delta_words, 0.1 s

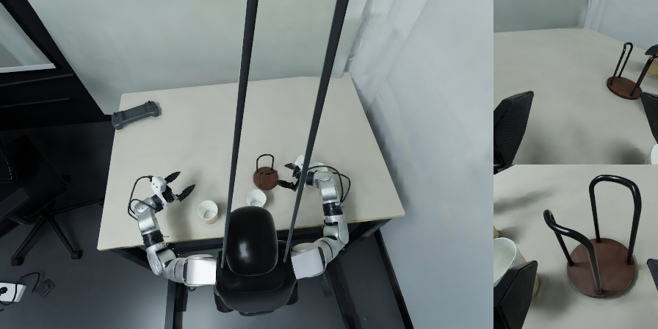R 116 941 489, -82 41 40, 50 18 85, 82. L -236 897 448, 70 8 71, 71 -19 -68, 82. Camera 1049, -2 87 49, 100 2 0

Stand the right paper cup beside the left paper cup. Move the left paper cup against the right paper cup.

R right 5 up 3 tipaway 0 L right 2 up 1 near 3 cw 1 tipleft 1
